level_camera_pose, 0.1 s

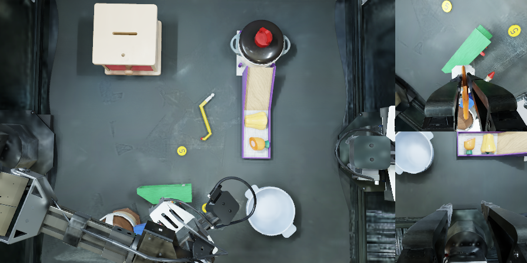R 297 601 -4, -34 94 0, 0 1 100, 36. L -47 696 -125, -19 94 29, 64 34 -69, 5. Camera 854, 1 100 6, 100 -1 0
R574650249466594500500501600036 L488674219481594529564534431005

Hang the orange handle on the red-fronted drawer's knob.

R574650249466594500500500600035 L480675237476580554579549462000
